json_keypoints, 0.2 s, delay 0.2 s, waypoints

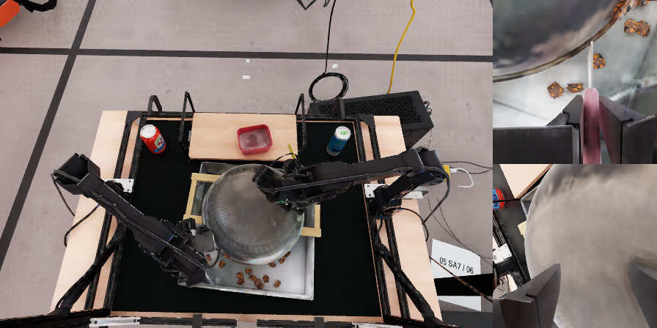R -17 -55 206, 27 51 -82, -35 -74 -57, 50. L -186 130 118, 2 -34 -94, -95 -29 8, 9. Camera -294 -9 1026, 40 2 -91, 3 -100 -1
{"right": {"points": [-48.6, -115.9, 304.7, -4.4, -29.2, 226.4, -29.1, -80.5, 186.4]}, "left": {"points": [-188.6, 170.6, 230.8, -200.3, 125.8, 119.1, -172.1, 134.3, 116.6]}}

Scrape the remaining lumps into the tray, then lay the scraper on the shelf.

{"right": {"points": [-47.9, -114.3, 302.8, -4.3, -28.6, 222.9, -29.3, -81.1, 183.7]}, "left": {"points": [-198.3, 150.6, 226.5, -200.3, 106.6, 114.4, -182.1, 114.5, 112.7]}}
